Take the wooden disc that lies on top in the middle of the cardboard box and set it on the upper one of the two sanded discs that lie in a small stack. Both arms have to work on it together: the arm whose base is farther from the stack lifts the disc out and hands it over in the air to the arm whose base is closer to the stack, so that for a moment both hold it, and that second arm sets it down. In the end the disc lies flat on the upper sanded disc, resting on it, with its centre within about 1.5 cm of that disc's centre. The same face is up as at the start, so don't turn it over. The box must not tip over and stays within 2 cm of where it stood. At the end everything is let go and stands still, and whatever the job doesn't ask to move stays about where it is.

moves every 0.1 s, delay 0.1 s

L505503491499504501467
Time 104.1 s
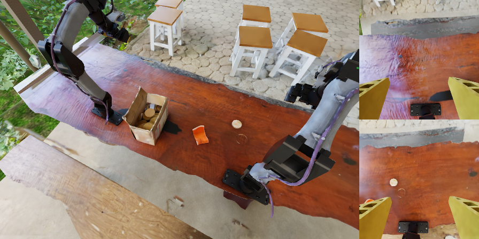C555 R614620347521589541589500454093 L422618454524588542587500451093

L509505483498508502467
L515509470497514503482
L518509460497518504500
L514506461497516504500
L512507459497517504500
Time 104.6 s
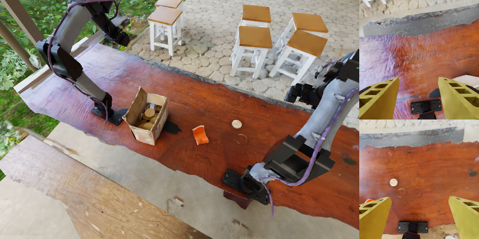C555 R614620347521589541589500454093 L428620448527589536580500440060

L512510458496517506500
L511511460496516506500
L511510459496516506500
L509511459497516507500
L507510463497514507500
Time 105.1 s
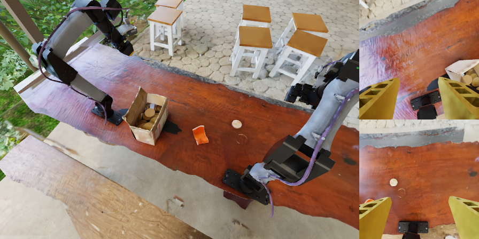C555 R614620347521589541589500454093 L436623435531591527564501423060

L507510462497514507500
L507511462498514507500
L505510465498512507500
L504510464498512507500
L505510464499512508500
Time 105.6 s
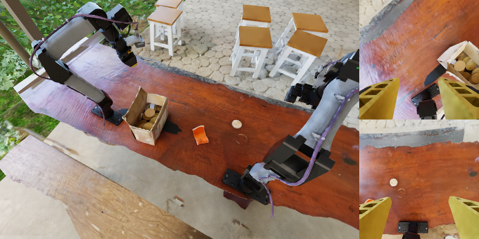C555 R614620347521589541589500454093 L443627421531594517543503410060

L504510467499511507500
L504511467499511508500
L505512468500511509500
L505512471500511508500
L506514470501511509500
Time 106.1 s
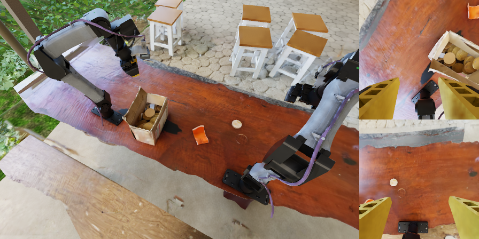C555 R614620347521589541589500454093 L449630406529595511521505402060

L507514470502512509500
L507512473502511508500
L509513473502511508500
L511512472503512508500
L510510475503511506500
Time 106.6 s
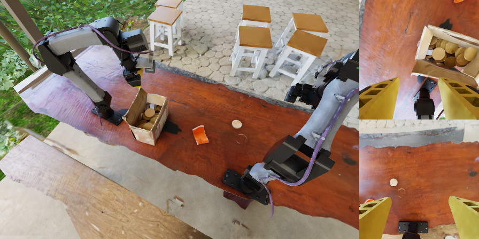C555 R614620347521589541589500454093 L454635394522597506501506400060

L513510474504512505500
L516508473505513503500
L515506475504512503500
L517512477504511503500
L516515481504510503500
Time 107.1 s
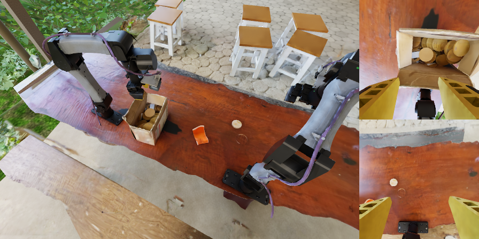C555 R614620347521589541589500454093 L459641381513599506480509402060

L514518481504510503500
L510514488503507503500
L504515495503504503500
L500517500503502504500
L498519501503502505500
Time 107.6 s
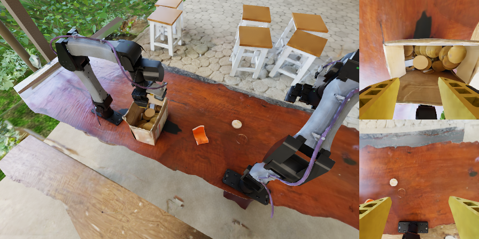C555 R614620347521589541589500454093 L463647375511599506471509405060

L498518501503502505500
L499515501503502504500
L498513501503502503500
L498513501503502503500
L498513501503502504500
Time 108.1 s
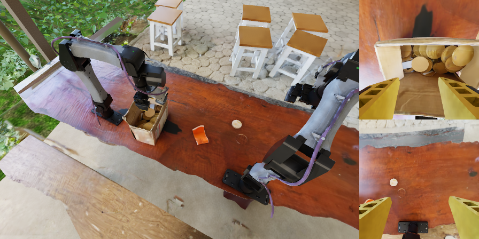C555 R614620347521589541589500454093 L463652375508599507471509405060

L498513501503502504500
L498510501503502504500
L496507501503502503500
L496504501502502502500
L496504501502502502500
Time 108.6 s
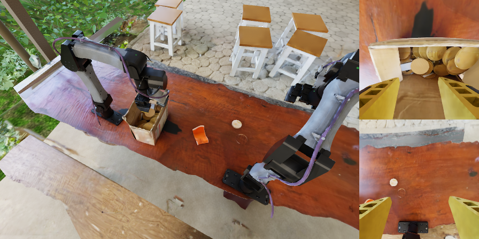C555 R614620347521589541589500454093 L464655375506600508471509405060

L496503501502502503500
L496502501502502503500
L496502501502502502500
L497502501
L497501501
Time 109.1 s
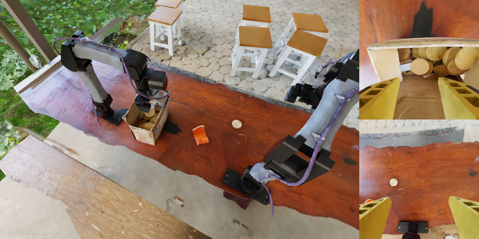C555 R614620347521589541589500454093 L464655375506599508469510405060

L498501501
hold
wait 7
L496507502
L493513503
L493518503
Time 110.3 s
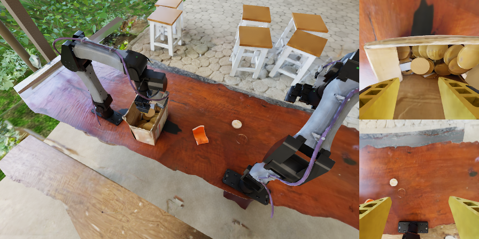C555 R614620347521589541589500454093 L462657376503599510468510406060

L500515502499499496500
L505509501498499493500
L508505500498499492500
L509499500498499492500
L510499500498499492500
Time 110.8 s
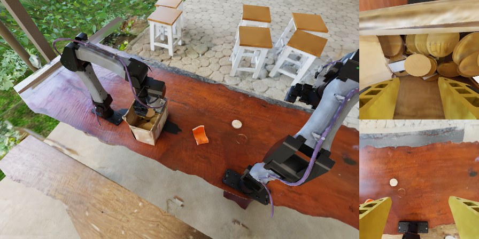C555 R614620347521589541589500454093 L458666377498599511468510406060

L509499501498499492500
L508501501498499493500
L508500501498499493500
L509499501498499493500
L508499501498499493500
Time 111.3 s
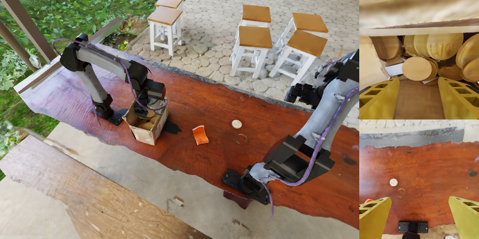C555 R614620347521589541589500454093 L458669377499599511468510406060

L508497501498499493500
L508495500498499493500
L509493500498499493500
L509493500498499494500
L508493500499499494500
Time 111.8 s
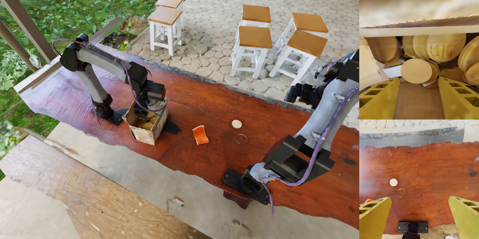C555 R614620347521589541589500454093 L458670377500599511467510406060

L508493500499499494500
L507493500499499495500
L506495501499499496500
L504497501
L503498501
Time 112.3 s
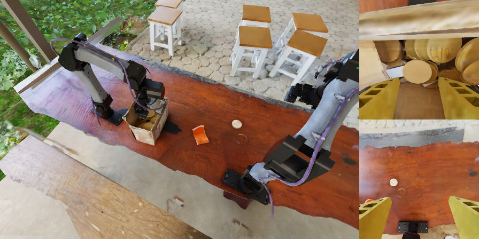C555 R614620347521589541589500454093 L459669377504599510468510406060

L502498501
L501498500
L501498500
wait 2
L502501501
L503503501
L503505501
L502507501
L501508501
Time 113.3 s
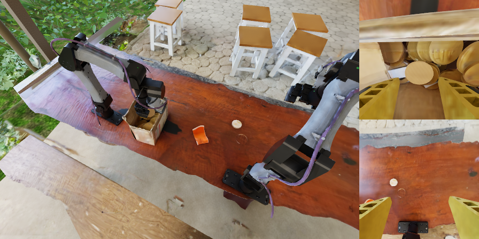C555 R614620347521589541589500454093 L460668377505599509469511405060

L499510501
L498511501
L496513501501501503500
L495514501501501503500
L495514501501501504500
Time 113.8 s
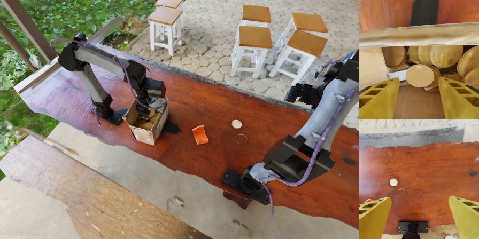C555 R614620347521589541589500454093 L462669377507599509470511405060

L495514501501501504500
L495513501501501504500
L494513501501501504500
L494513501501501504500
L494512501501501504500
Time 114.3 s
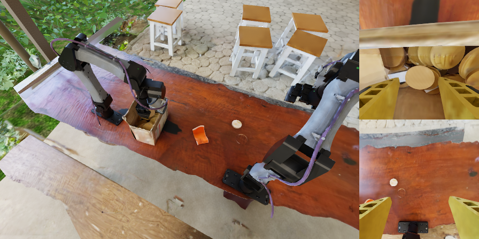C555 R614620347521589541589500454093 L462670377508599509470511405060

L494511501501501504500
L494511501501501504500
L495510501501501504500
L497507500500501503500
L499505500
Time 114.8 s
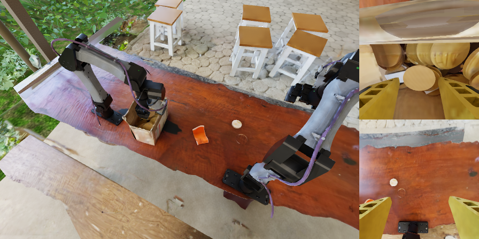C555 R614620347521589541589500454093 L460672377506599509469511406060

L499503500
L499503500
L499503500
L499502500
L499502500500500501495
L499502500500500501495
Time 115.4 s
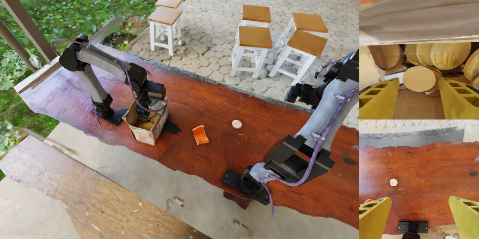C555 R614620347521589541589500454093 L460672377505599509468511406059

L499502500500500501494
L499502501501499501494
L499502501501499501494
L500502502501499500494
L499502502501499501494
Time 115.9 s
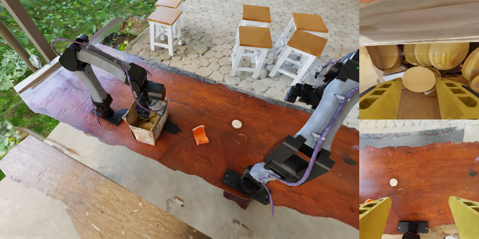C555 R614620347521589541589500454093 L460672377505600508468510406051

L499502502501499501495
L500502502501499500495
L500502502501500500507
L499502502
L500502502
L500502502
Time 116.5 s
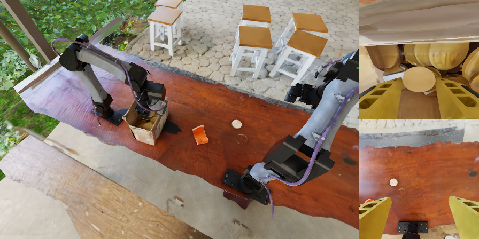C555 R614620347521589541589500454093 L460672377505600509468510406050

L500502501
L500502502
L499502502
L499502502
R495502501501496500477 L499496501
R491503503501493500477 L499490501
R484506505502487501488 L500476500
R477505507504482500500 L502461499
R479502506505484500500 L502460499
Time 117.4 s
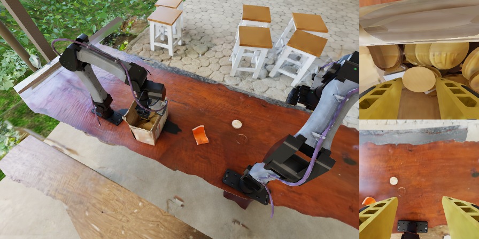C555 R613623347518590540591500459071 L461671377505599509468510406050

R477499507506484500500 L499456499
R478499508507483500500 L494455500
R478501507506483500500 L494455500501500503500
R476502507506482500500 L501454500499497502500
R475502508507481500500 L504456501497495502500
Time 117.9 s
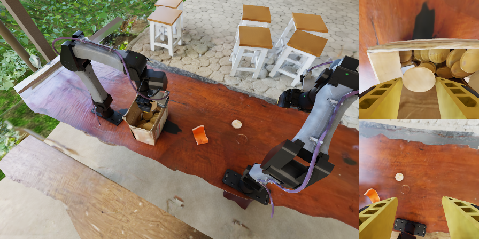C555 R606625349510589545597502475071 L465656376509599509468511406050

R477500508507483500500 L504463501497494502500
R476500508508482500500 L512475500493490500500
R474501509508480500500 L520487497489486500500
R478500507507483500500 L518493496489487500500
R476500507508482500500 L525494492486485497500
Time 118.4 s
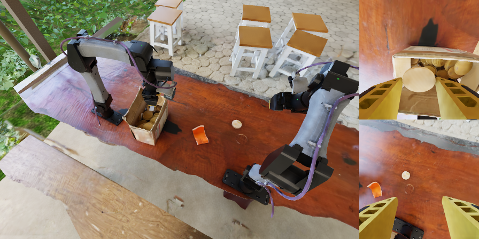C555 R599628352500587550600504493071 L473648378508599507478509403050

R475501508508481500500 L532492488484484494500
R477500506508483500500 L531489488485486492500
R476500507508482500500 L538490488484485491500
R475500507509481500500 L542490487483484490500
R477500506508484501500 L537488488485486491500
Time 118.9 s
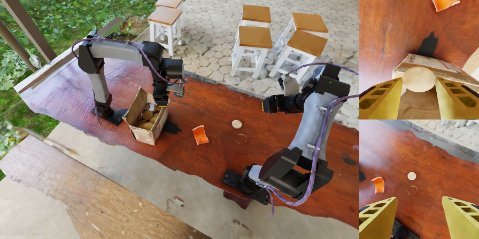C555 R593631354491584553599504511071 L483651379509600498495498400050

R475500506509483501500 L541489487484485490500
R474500507510481501500 L543488487483484489500
R476499506509483501500 L539487488485486490500
R475499506509483501500 L542488488484485489500
R474500507510482501500 L546487488483483489500
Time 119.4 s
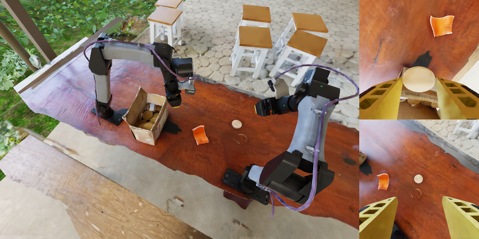C555 R586634356480581555596503529071 L495654378516598489513487402050

R476499505509484501500 L540485488485486489500
R476499506510483501500 L545485489484485489500
R474499506511481501500 L547485488483484489500
R476499505509484502500 L542484489484486489500
R475499505510483502500 L545485489484485489500
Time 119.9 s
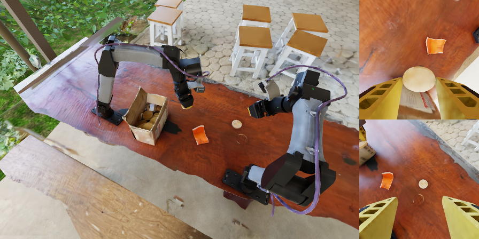C555 R579636358470578556589501546071 L509656377525595481530474408050

R473499506511482502500 L547484489483484488500
R476499504510484502500 L543482489485487488500
R475499504510483502500 L546483490484486488500
R474499505512482502500 L549482490483484488500
R476498504510484503500 L545480490485487488500
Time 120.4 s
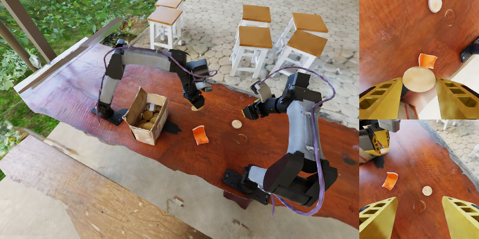C555 R572639360461574555580498560071 L521659376534591476544462419050

R476498504510484503500 L544481490485487488500
R477497504511485503500 L542480490485487488500
R476500504510484503500 L544478491485487487500
R481499502508488503500 L535478492487491489500
R484496502507489503500 L531477492488493489500
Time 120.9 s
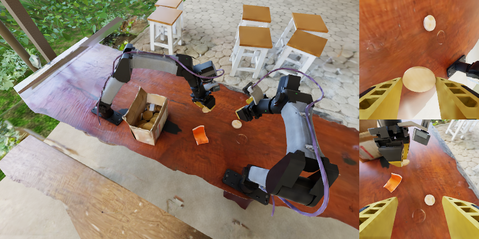C555 R566641362451569554570493571071 L534661376544586474555451432050

R485498502506490503500 L529476492489494490500
R485499501506490504500 L528476492490494490500
R485501500505491504500 L527477492490495490500
R487501500504492504500 L523478492491496491500
R487500500504492504500 L522478492492497491500
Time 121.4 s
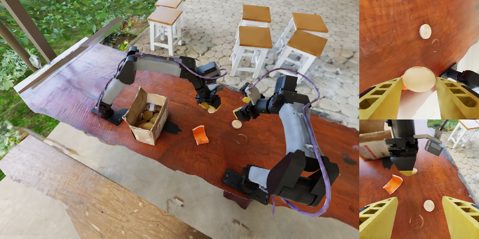C555 R563641363447566554564489576071 L540661376549583473559446441050

R487499500503492503500 L522477492492497490500
R487500500503492503500 L522477492492497490500
R488500500502493504500 L520477492493498491500
R490500499502494504500 L518477492494499491500
R492500498502495504500 L515477492494501492500
